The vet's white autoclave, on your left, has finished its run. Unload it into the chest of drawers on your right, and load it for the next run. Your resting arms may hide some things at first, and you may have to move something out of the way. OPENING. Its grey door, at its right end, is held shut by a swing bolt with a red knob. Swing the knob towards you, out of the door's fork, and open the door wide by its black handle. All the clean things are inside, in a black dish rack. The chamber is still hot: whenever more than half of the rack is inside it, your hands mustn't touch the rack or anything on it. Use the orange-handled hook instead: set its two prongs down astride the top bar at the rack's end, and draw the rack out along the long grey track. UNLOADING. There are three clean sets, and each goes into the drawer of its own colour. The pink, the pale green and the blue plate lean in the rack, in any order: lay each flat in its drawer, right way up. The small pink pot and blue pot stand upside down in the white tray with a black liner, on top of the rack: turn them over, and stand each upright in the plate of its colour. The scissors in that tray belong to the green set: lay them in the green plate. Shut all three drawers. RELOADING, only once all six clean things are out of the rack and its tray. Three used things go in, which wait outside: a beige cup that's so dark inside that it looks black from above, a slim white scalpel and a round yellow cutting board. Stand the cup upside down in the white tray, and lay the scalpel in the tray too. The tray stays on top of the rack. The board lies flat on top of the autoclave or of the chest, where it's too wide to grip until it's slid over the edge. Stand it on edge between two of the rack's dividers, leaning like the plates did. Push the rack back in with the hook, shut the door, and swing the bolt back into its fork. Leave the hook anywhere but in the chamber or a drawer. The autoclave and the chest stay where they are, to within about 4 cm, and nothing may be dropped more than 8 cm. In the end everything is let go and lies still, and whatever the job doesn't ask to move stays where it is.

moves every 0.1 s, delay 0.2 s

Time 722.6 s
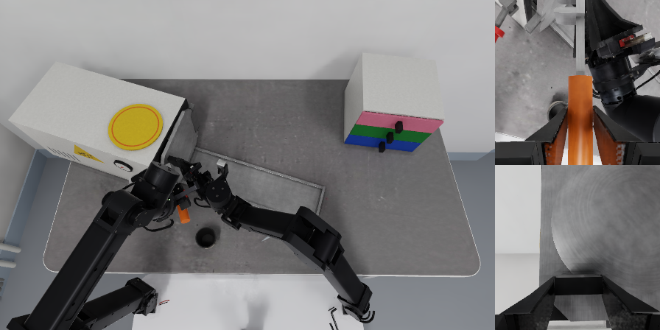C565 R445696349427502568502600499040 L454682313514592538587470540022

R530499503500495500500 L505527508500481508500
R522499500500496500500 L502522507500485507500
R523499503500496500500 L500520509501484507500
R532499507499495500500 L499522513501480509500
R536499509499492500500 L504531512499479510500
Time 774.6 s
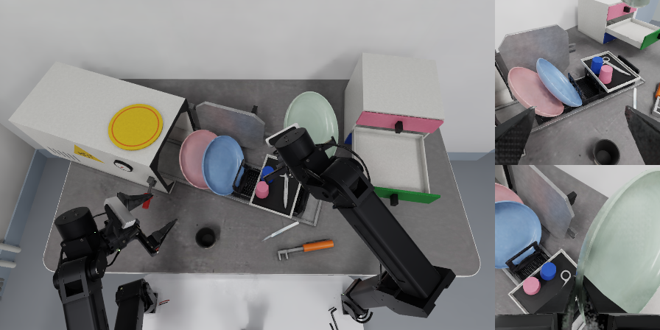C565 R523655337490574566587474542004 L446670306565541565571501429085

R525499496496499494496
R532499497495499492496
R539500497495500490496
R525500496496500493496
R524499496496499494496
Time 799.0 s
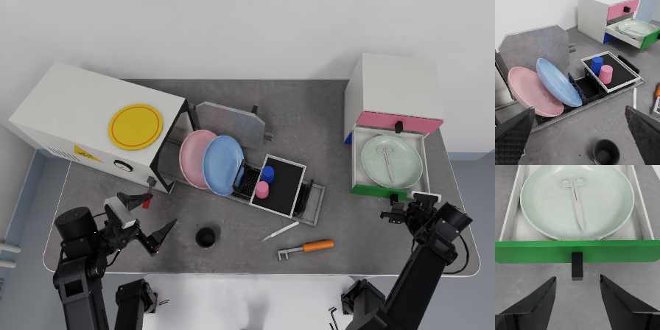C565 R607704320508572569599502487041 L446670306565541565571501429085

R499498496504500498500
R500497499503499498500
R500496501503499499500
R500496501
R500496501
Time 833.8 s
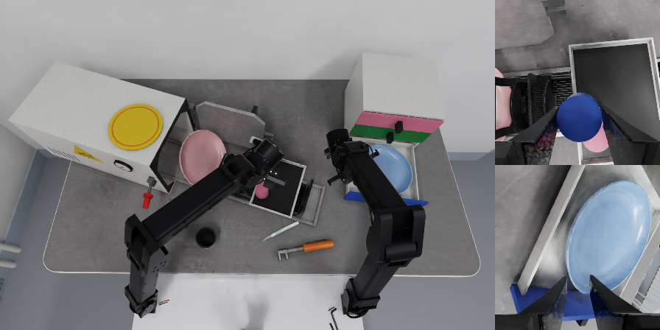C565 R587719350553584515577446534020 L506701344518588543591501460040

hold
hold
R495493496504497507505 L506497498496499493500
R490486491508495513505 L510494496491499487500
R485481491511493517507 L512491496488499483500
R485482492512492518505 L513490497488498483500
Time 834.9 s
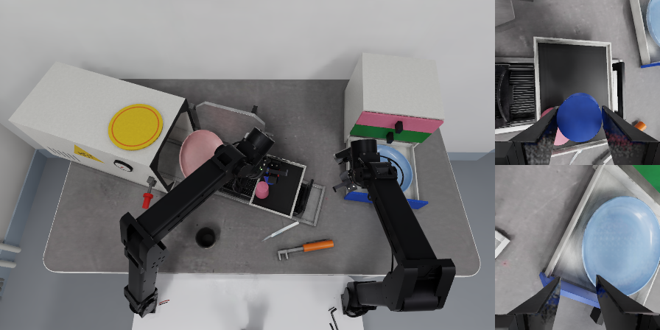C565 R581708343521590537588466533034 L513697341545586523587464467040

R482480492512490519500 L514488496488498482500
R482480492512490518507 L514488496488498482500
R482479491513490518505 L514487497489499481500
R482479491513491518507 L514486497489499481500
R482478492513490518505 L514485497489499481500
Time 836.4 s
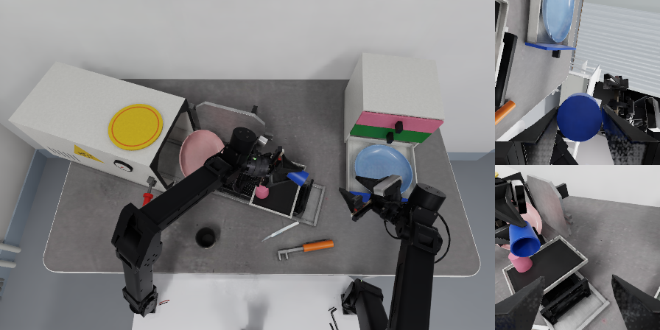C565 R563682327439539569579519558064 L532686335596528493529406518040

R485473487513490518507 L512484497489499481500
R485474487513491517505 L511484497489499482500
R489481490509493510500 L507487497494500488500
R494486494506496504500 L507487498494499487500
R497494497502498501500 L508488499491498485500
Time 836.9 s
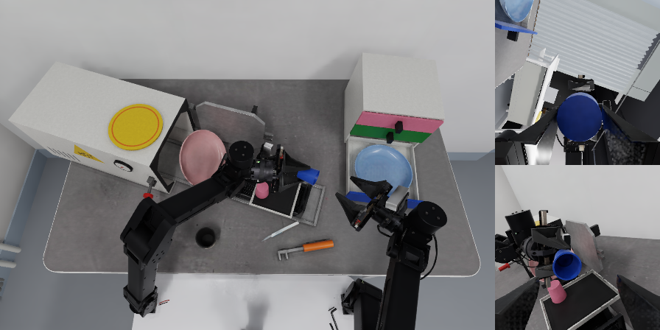C565 R557673322426508566565528570073 L538681334600500492503407536040

R498498497 L509489497490498484500
R498498497 L507488497491499485500
R498498497 L505488499493499487500
R499499498 L502491500496499492500
R499499499 L502491500497498493500
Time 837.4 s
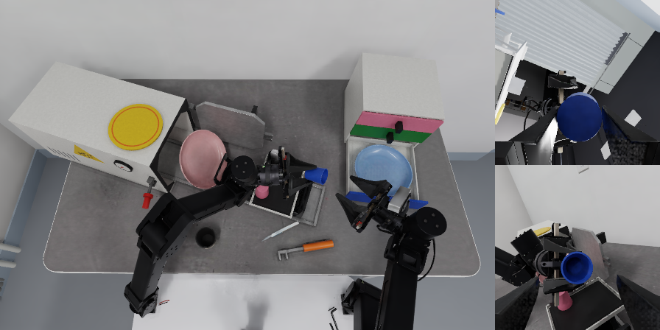C565 R556671321424504565563529572073 L542678332598479496484414549040

L504491499496498491500
L505493499495498490500
L504493499495499491500
L501494500497499494500
L499495501499499497500
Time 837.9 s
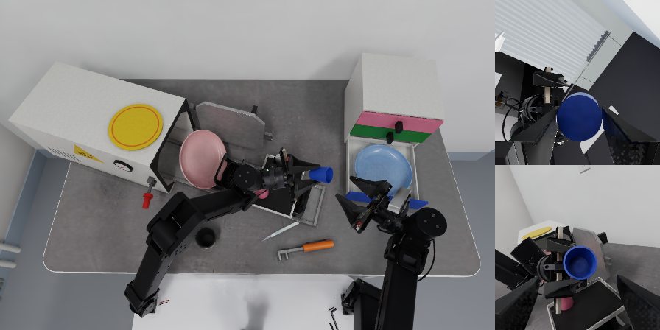C565 R556671321424504565563528572073 L545676332594467500473421555040

L499497501
L499498501
L499498501
L499498501
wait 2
R491502508
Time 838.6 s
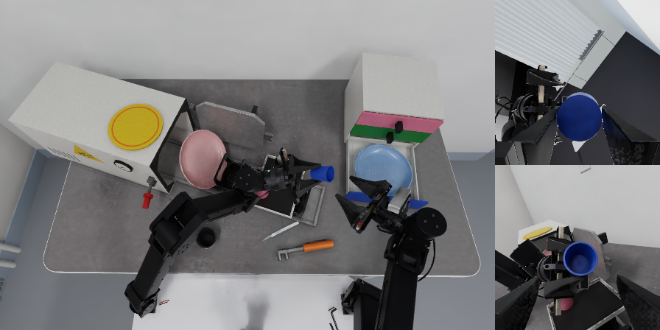C565 R556670321424504565563528573073 L545674332593464501470424557040

R484504515
R485504517
R489502515
R493501511
R494501509
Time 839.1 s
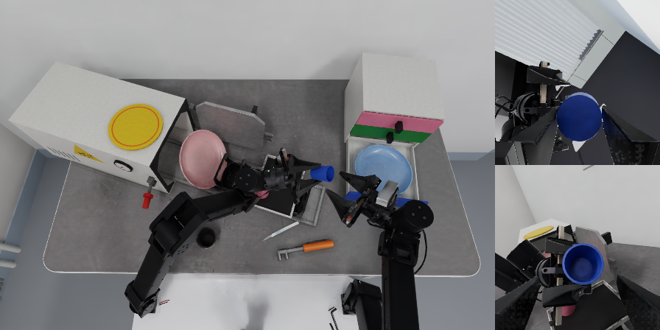C565 R550672324423504563561528574073 L545674332593463501469424557040

R494500507
R495500507
R495500507
R495500506
R495499506
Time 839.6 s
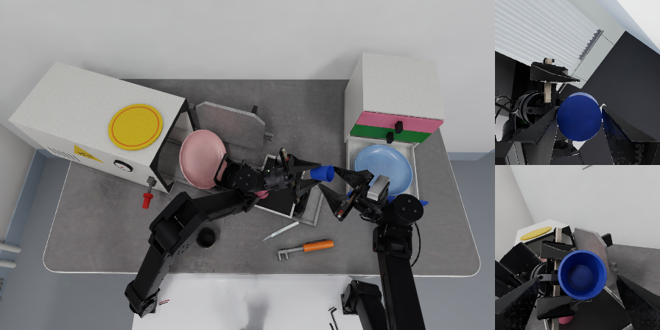C565 R546672328423504564562528573073 L545674332593463501469424557040

R497500506
R499500504501501500494
R500500502501501500494
R501500501500501500487
R501501501499501500487
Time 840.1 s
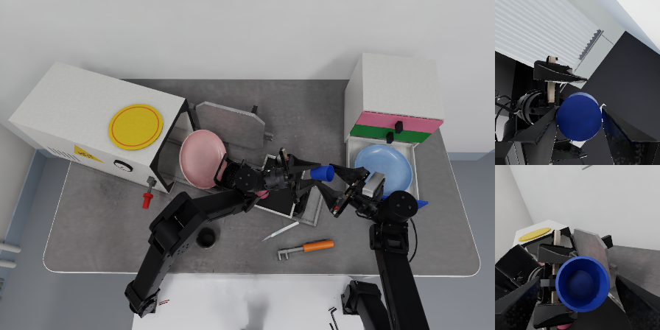C565 R544672330423504564562527573069 L545674332593463501469424557040

R501502501499500500487
R501501501500500500487
R501501500500500500487
R500500500500500500487
R499500499500500500487
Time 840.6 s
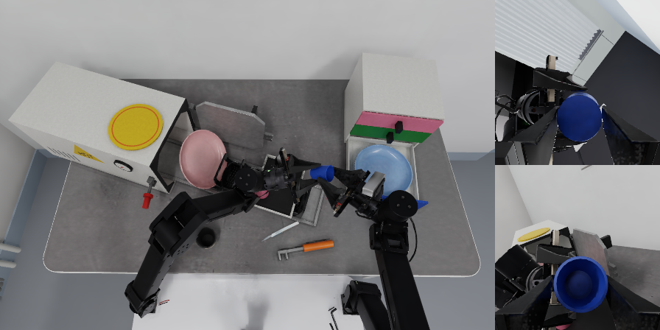C565 R544672331424504564563528573046 L545674332593463501469423556040

R499500499500500500487
R500501500500500500494
R500501500500500500494
R500500500500500500494
R500500500500500500504
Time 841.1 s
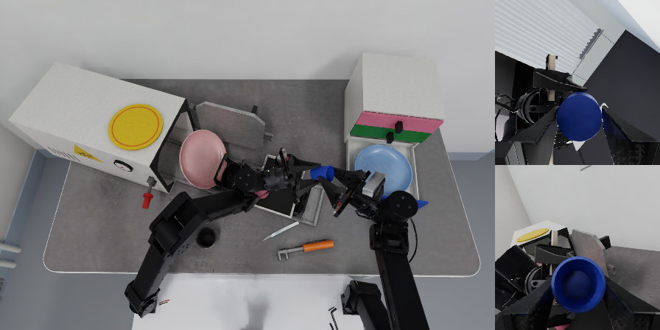C565 R545672331424504565563527572042 L545674332593463501469423556040

R500500500
R500501500
R499500500 L500501501500500500526
R499500499 L500501500500500500526
L500500499500500500515
L500501498
L501501498
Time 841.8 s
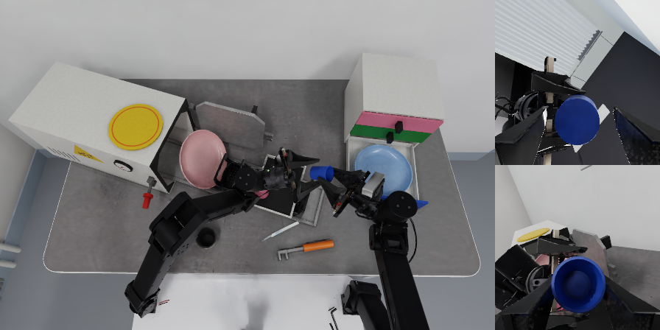C565 R544672330424504565563527573043 L545674332593463502469424556063

L501500498
L500500498
L486502493
L473504487
L465500486
L477496491502501498500
L477496491504499502500
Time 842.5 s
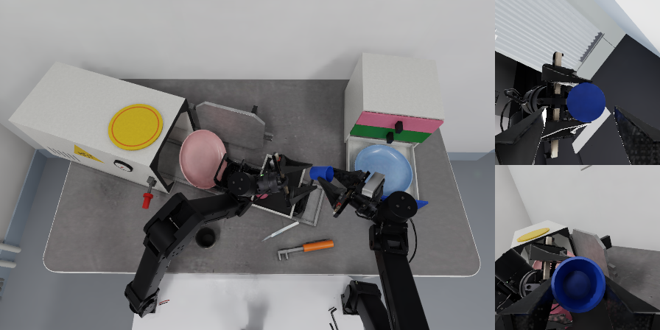C565 R544672330424504565563527573043 L539677329594465502470424557064

L470499489504498507500
L467497489506497507500
R512508506497500496500 L471499491506496509505
R524516511494501492500 L473501491506496511505
R529520513493501490500 L474501492506496512500
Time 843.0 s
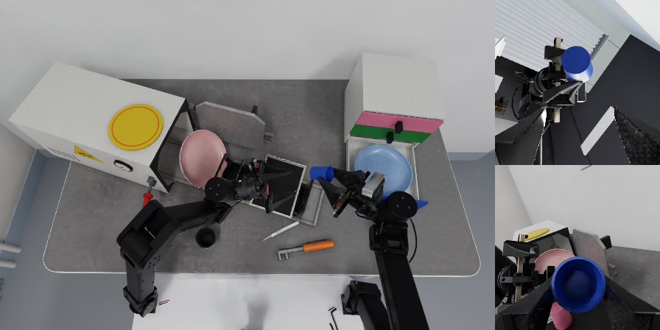C565 R545673331424505565563527572043 L525675324596471503474419552065

R528521512493500489500 L474502492506496512500
R528521511493500489500 L473502492506496512500
R528522511494500489500 L473502492507496512500
R528522511494499489500 L473502492507496513500
R528521511494499489500 L473503492506495513500
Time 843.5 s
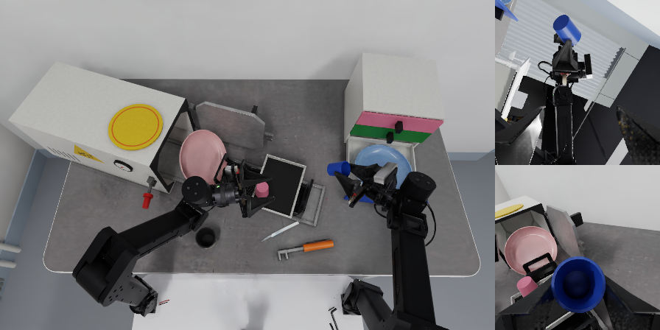C565 R560681338429524566570524567043 L511675320599488509486411543068

R528521511494500490500 L473503491506495513500
R529522511493500489500 L473504491506496513507
R529521512493500489500 L473503491506496513507
R529521511493501489500 L472503491506496512500
R529521511493501490500 L472501491506496512500
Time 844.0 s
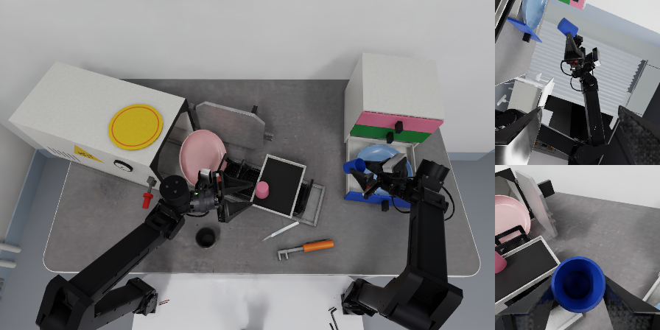C565 R574691345435543563575519564043 L498675316598507516501406534073

R530521512493501490500 L472500491507496512500
R530521512493501490500 L472500491507496512500
R529521512493501490500 L472501491506496513500
R529522512493501490500 L472500491506496513500
R530522512492501490500 L472500491507496513500
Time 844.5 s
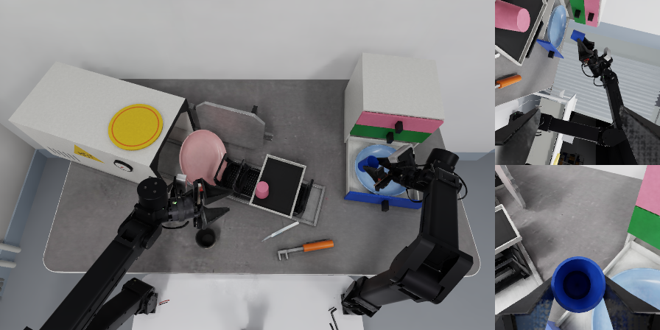C565 R588701351446560559579512560043 L485675312594523525517405526075

R530521512492501490500 L471500491507496512507
R530522511492501490500 L471501491507495512507
R530522511492501491500 L471500491507496513500
R526527509493502492500 L468499490508495514500
R522531507494502493500 L465499488508495515500
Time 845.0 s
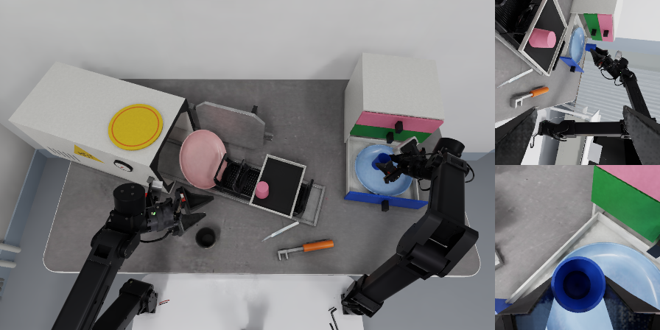C565 R603710358459575552581504558043 L471674308586538534533408520081

R515525506496501496500 L473500490507496512500
R508523504 L474500490506497512500
R503522502 L473499490507497512500
R501523501 L475498489507497512500
R500515501 L486499491505499508500
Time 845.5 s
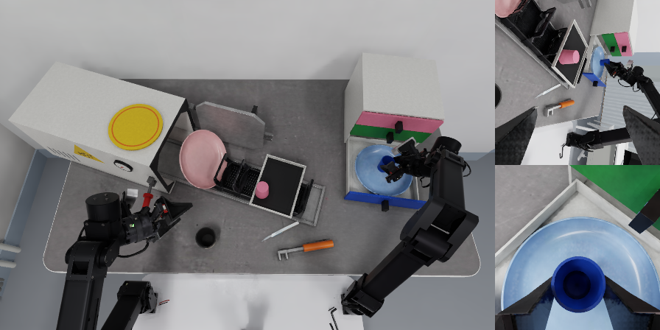C565 R611722360467582547582501557043 L457674304573551545550415515081

R500509501 L488499493504499506507
R500507501 L487499495504498506507
R499508500 L488497494504499506500
R499508499 L491497494504500505500
R499507500 L493498495504500504500
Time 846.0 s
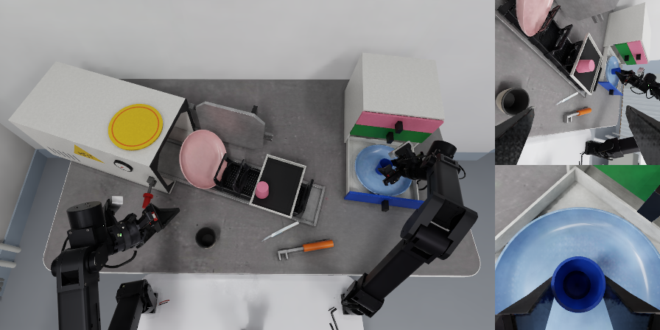C565 R611727361467582547582500557043 L449674301564557551559421513087

R499507500 L494498495503500503500
R499507500 L494496495503500503500
R499507500 L494496495503500503500
R499506500 L496497496503501502500
R499505499 L499498497
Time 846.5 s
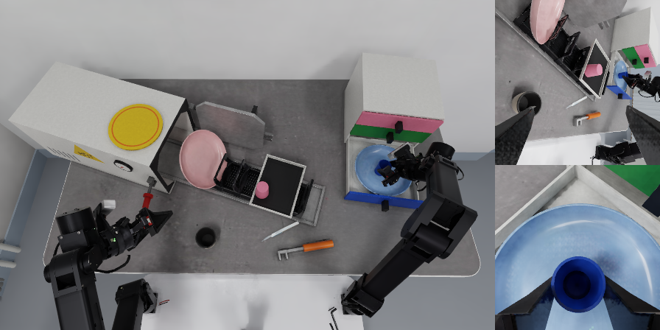C565 R611729361467582547582500557043 L445674300559559555564424512087

R499504499 L501498497
R498503500 L502497498
R499503500 L502497498
R499503500 L502497499
R499502500 L502497499
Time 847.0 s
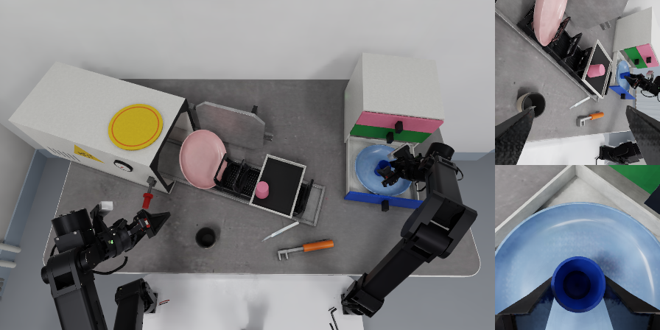C565 R611729360467582547582500557043 L444674299559559555565425511087

L501498499
L501498499
hold
hold
hold
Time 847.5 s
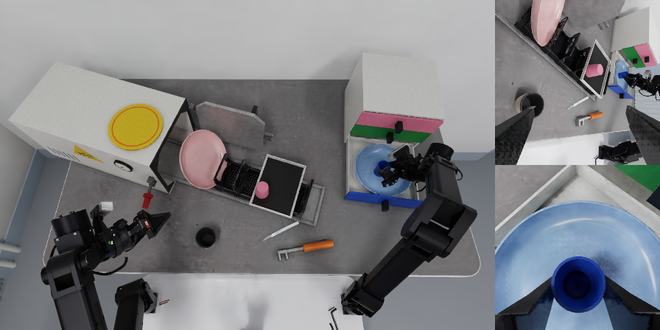C565 R611730360467582547582501557043 L444673299559559555565425510087

hold
R499500500500500500520
R499500500500500499520
R500500500500500500512
hold
hold
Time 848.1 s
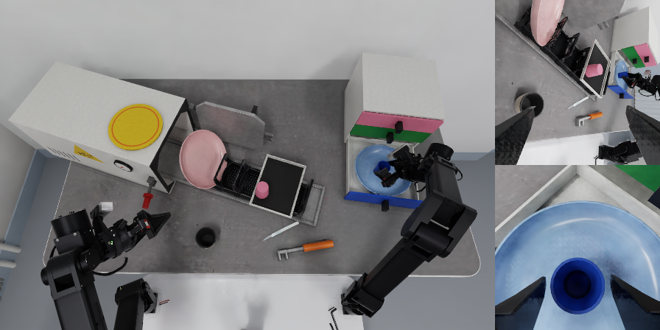C565 R611730360466582547582501557061 L444673299559559555565425510087

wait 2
R502478495
R504456490
R500459479501503500500
R493476469502506500500
R490489468501507501500
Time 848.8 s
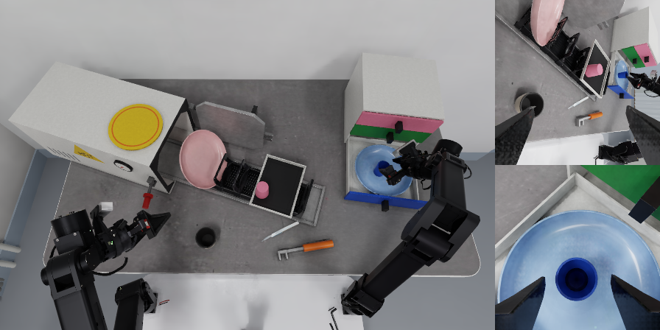C565 R612720358467581548583500556061 L444673299559559555565425510087

R493494470503510501496
R493499468504512500500
R494501471504512500500
R498501475506515500500
R500503475507518500500
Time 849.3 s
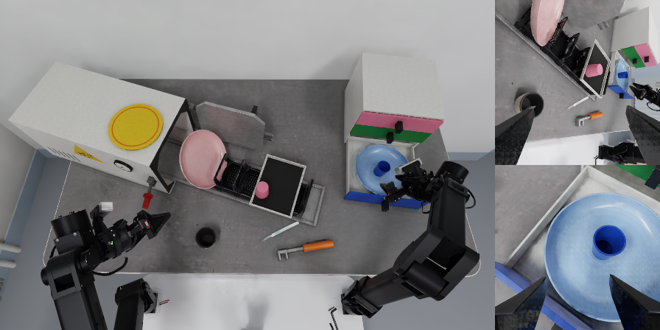C565 R607717341473580554590501544058 L444673299559559555565425510087

R502503475507520500494
R503502476507521500494
R504501479506520500492
R505501482506517500495
R505500486505514500500
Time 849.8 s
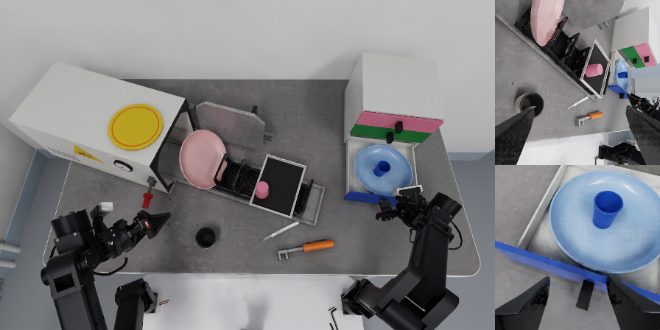C565 R605719328489574567599500516052 L444673299559559555565425510087

R504499492503509499500
R504499494502508499500
R504500492502507499500
R504500492502507499500
R503499493503507498500
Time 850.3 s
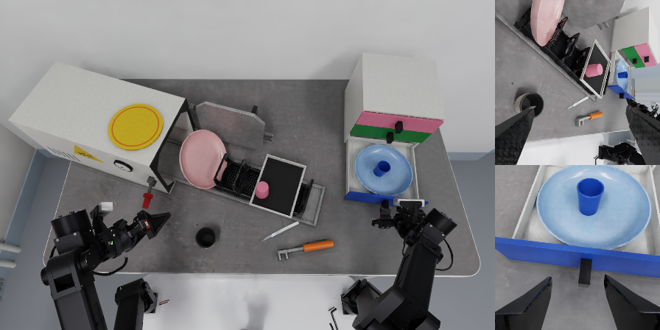C565 R606720322500570571600501500048 L444673299559559555565425510087

R503499493503507498500
R504499493502507499500
R504499494502506499500
R504499497501504498500
R504498499501503498500
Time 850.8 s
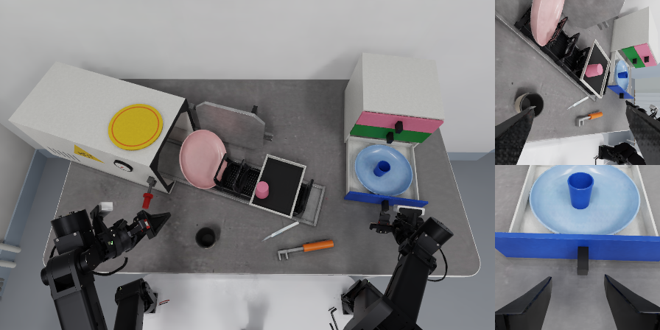C565 R606721318506568573600502490048 L444673299559559555565425510087

R504497500
R503497501
R503498501
R503498501
R502498500
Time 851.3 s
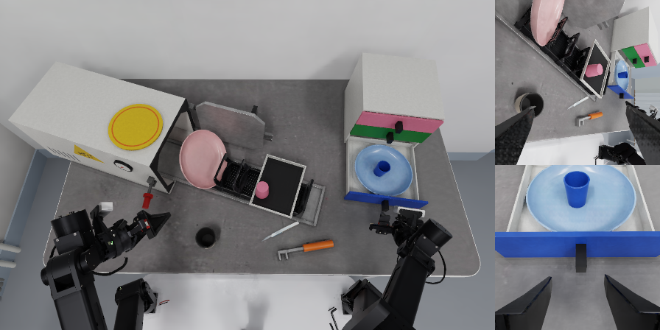C565 R606721317508568573599502488048 L444673299559559555565425510087

hold
hold
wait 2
R501508507
R502516513
R504519516
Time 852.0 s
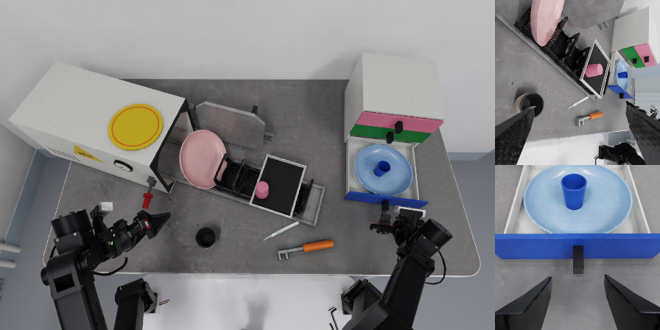C565 R607721318509568573599500487048 L444673299559559555565425510087

R505518518
R505518518
R504518518
R503509511501500499494
R502502505501500499494
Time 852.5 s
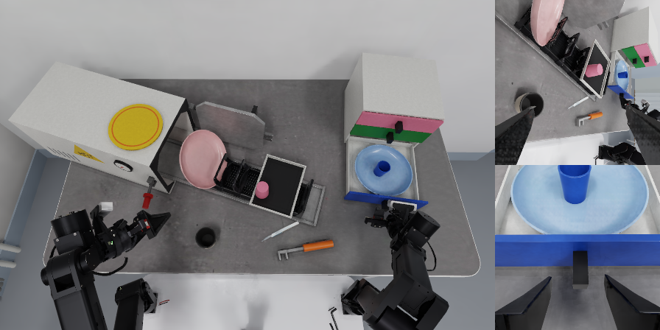C565 R608731325509568572599501487048 L444673299559559555565425510087

R501499502501500499487
R501500501500500500487
R501500500500500500487
R500501500500500500487
R500501500500500500487
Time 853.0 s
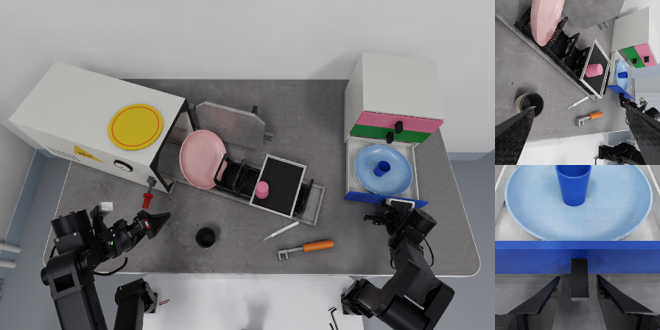C565 R608733327509567573599500487031 L444673299559559555565425510087

R500500500500500500487
R500500500500500500489
R500500500500500500491
R500500500500500500495
R499500500500500500495
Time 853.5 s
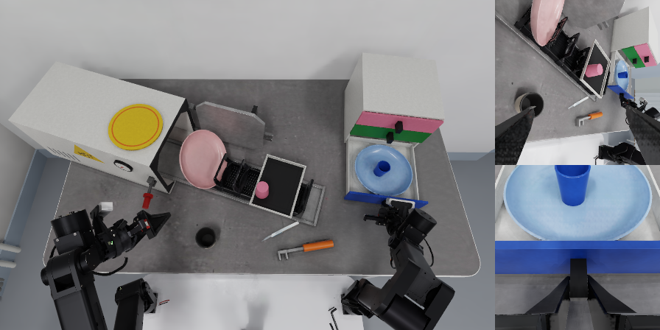C565 R608733327510568573599500487014 L444673299559559555565425510087

R502500515503500500495
R504499530506500499504
R505498535507499499500
R505498536508500499500
R505498538508500498500
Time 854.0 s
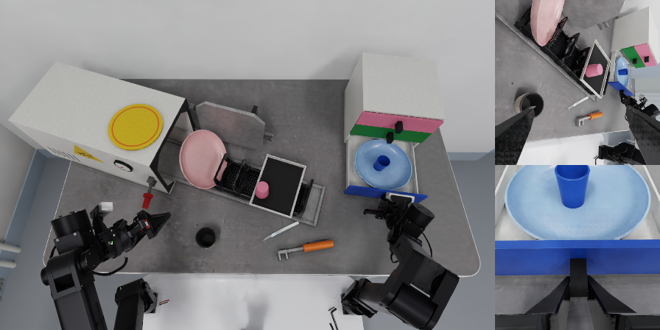C565 R609733334510564576599501487014 L444673299559559555565425510087

R505498536508500498500
R505498536508500498500
R505498538508500498500
R505498536508500499500
R505498536508500499500
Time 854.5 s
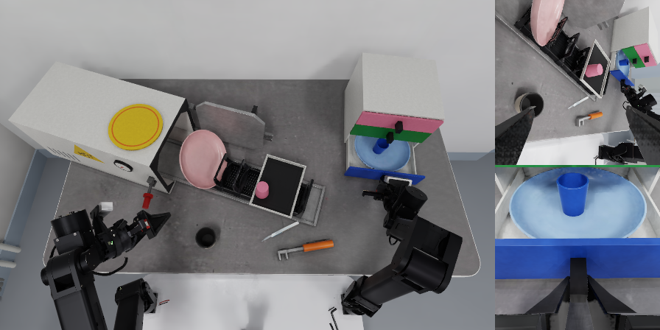C565 R612733351511555583599500487014 L444673299559559555565425510087

R505497537509500498500
R505497536508500498500
R504497533507500498500
R503498528506500499500
R503498524505500499500
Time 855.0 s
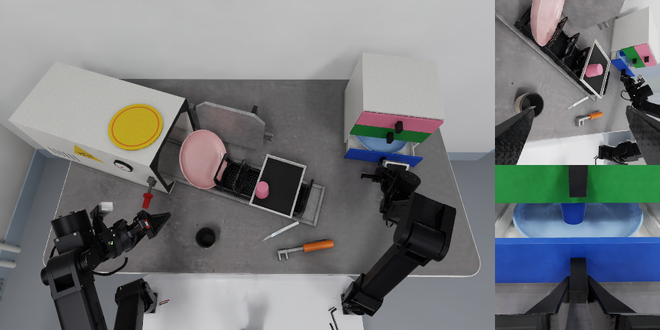C565 R614733369512544589599500487014 L444673299559559555565425510087

R502498519504499499500
R501498512
R501499510
R501499511
R501499511
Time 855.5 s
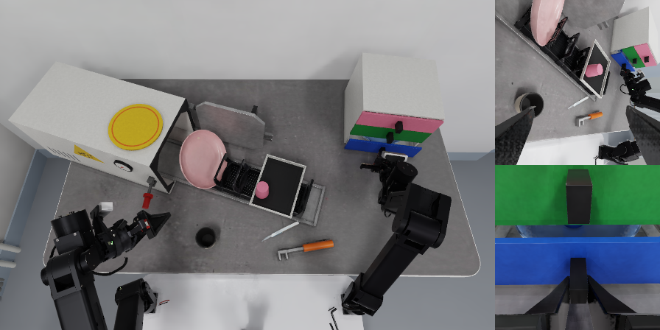C565 R615732377512540591599500487014 L444673299559559555565425510087

R501499507
R501499507
R501499509
R501499510
R501499508
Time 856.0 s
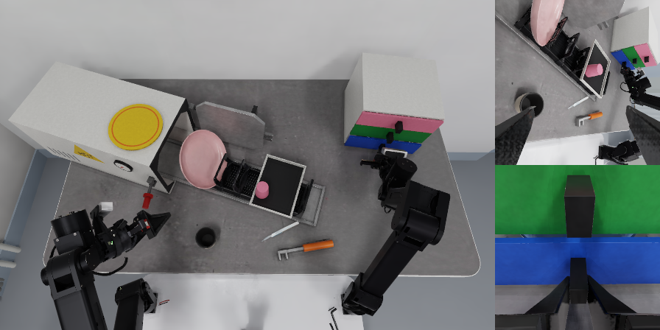C565 R616732381511540591599501487014 L444673299559559555565425510087

R500499505
R500499503
R500499502
R500499502
R500499502
R500499502
R500499502
R500499502
R500499502501500499521
R500499502501500499521
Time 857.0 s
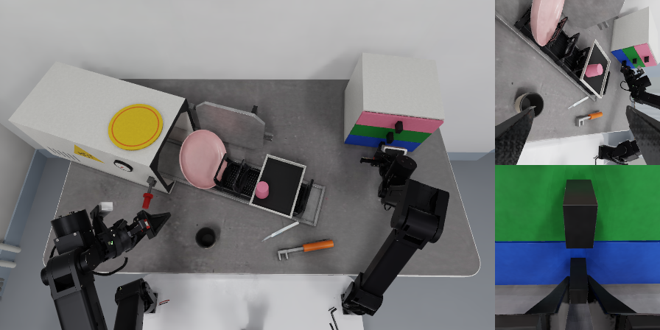C565 R616732382511540591599501487014 L444673299559559555565425510087

R500500501500500500513
R500503499
R500503499
R500503499
hold
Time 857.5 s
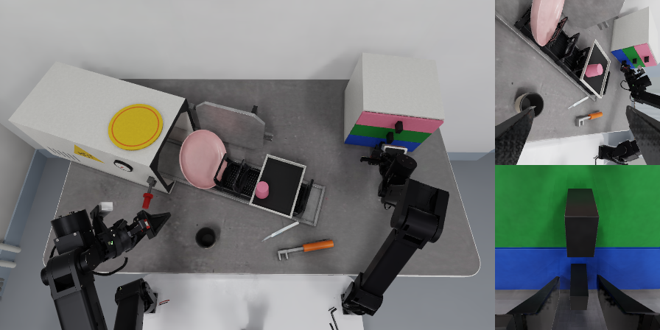C565 R616732383511538592599500488034 L444673299559559555565425510087

R498488483
R495474467
R496458476
R499453490502500499500
R499455495501500500506
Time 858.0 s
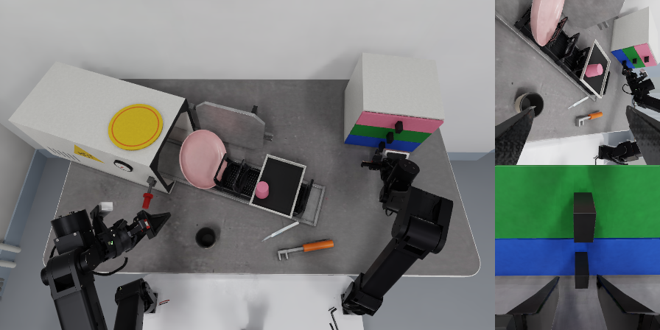C565 R615726376512540591599500487034 L444673299559559555565425510087

R499455495500500500506
R499455495500500500506
R498455495
R500466504
R501475513
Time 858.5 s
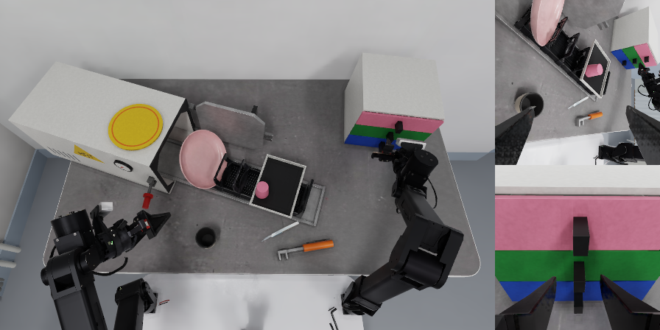C565 R614703374512537592599500487041 L444673299559559555565425510087

R503498521
R503514527
R502514518499500501494
R502500507501501500494
R502492502503501500487
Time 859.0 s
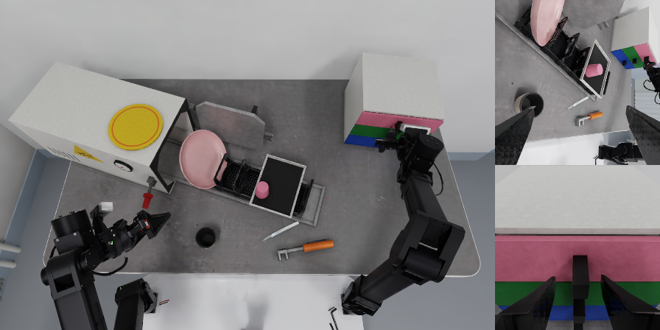C565 R615700382511540591599500488041 L444673299559559555565425510087

R501494501502501500487
R501495501501500500487
R501496500501500500487
R500497500501500500487
R500497500501500500490
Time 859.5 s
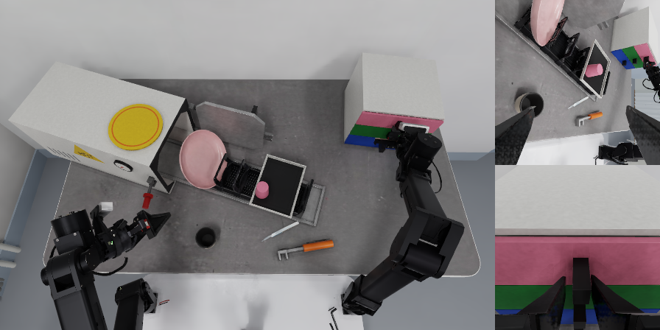C565 R616700383512539591599500487020 L444673299559559555565425510087

R499498500501500500491
R499498500501500500495
R500498500501500500495
R497498486498500500495
R495499471495500500504
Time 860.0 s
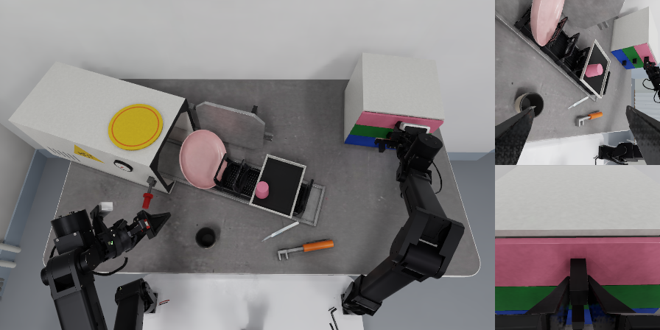C565 R616700383512539591599500487014 L444673299559559555565425510087

R494500464493499501500
R494500463493499501500
R494501463493499500500
R494501463493499501500
R494501463493499501500
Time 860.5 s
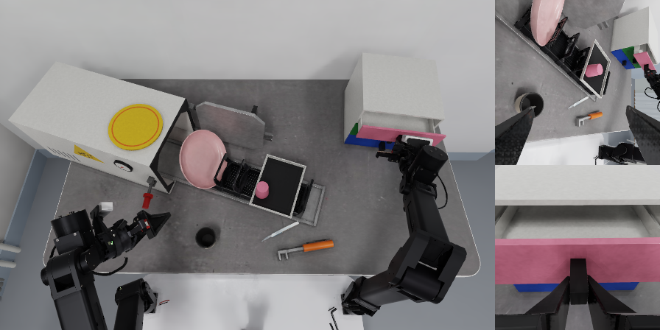C565 R614700368512546588599500486014 L444673299559559555565425510087

R493501462493499501500
R493501462493499501500
R493501462493499501500
R493501462493499501500
R493501465493499501500
